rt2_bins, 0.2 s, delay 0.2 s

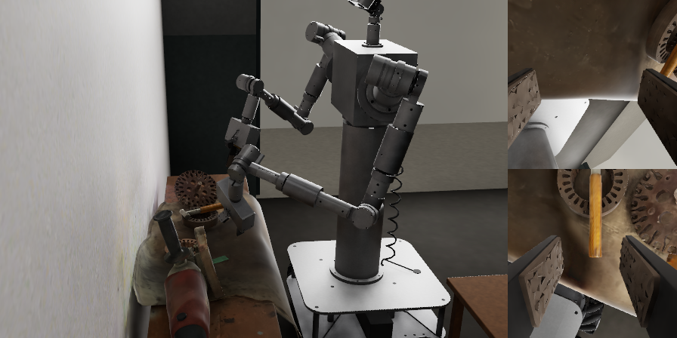R 386 -174 188, 31 14 -94, 40 -92 -1, 39. L 401 116 100, -1 -60 -80, 46 -71 53, 67. Camera 508 1774 888, -10 -93 -34, -99 10 0

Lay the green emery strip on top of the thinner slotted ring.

0 128 128 128 128 128 128 132 149 149 127 173 120 124 39
